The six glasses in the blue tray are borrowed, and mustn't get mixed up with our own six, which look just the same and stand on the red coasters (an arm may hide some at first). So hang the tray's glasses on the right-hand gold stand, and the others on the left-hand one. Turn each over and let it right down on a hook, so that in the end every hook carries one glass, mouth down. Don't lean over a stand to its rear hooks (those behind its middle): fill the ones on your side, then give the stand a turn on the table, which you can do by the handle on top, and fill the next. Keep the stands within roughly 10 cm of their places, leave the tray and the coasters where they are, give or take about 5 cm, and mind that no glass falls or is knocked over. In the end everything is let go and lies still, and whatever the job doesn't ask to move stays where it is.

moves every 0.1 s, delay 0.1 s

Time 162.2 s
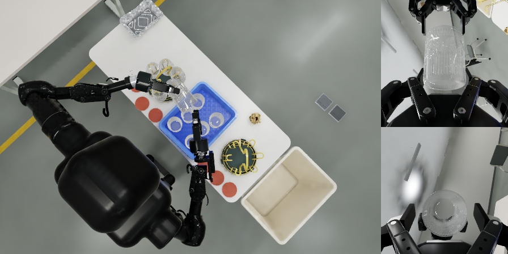C583 R505740298489469595494405469086e502754177 L491735314596509475501406466069e360716305

L479516518516503512490
L478520517516503512490
L476524518515503512490
L476525518515503512490
L485516511509502508490
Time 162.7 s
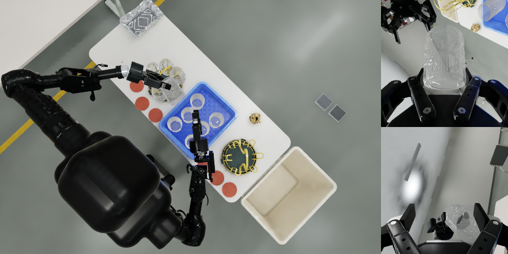C583 R505740298489469595494405469086e502754177 L480744323591535476516420442069e357702310

L485515511508502507490
L480521513512502509490
L483517513509501507490
L482516512509502507490
L478521514512502508490
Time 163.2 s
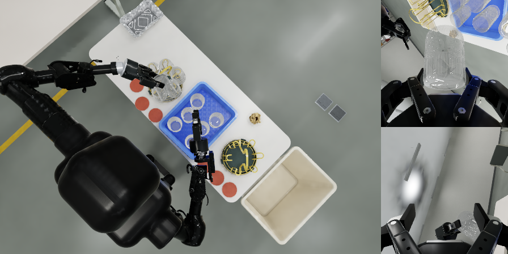C583 R505740298489469595494405469086e502754177 L472753328584551480523434429069e356695310

L481518512509501507490
L480518511509501507490
L476520513512502508490
L478518512509502508490
L477517513509501507490
